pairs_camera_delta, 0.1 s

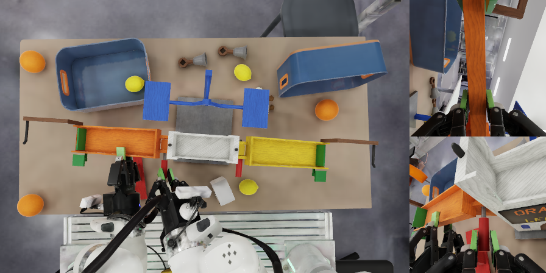R -104 100 714, -33 -71 62, 86 6 51, 16. L -218 39 734, -8 -99 9, -21 -7 -98, 23. Camera 931, 2 -3 -100

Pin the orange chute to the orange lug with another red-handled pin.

R: position x=+0 y=-15 z=+0 rotation rx=+0.0 ry=+0.1 rz=-0.1 grip=-15 | L: rotation rx=+0.0 ry=+0.0 rz=-0.1 grip=-22
